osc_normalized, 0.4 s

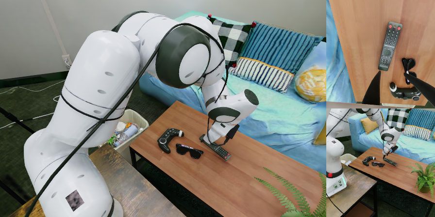R 562 -67 68, -3 33 -94, -100 -8 1, 68. Camera 11 -260 808, 53 47 -71, 66 -75 1

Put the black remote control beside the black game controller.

[0.037, -0.143, -0.004, -0.205, 0.001, -0.102, -0.64]
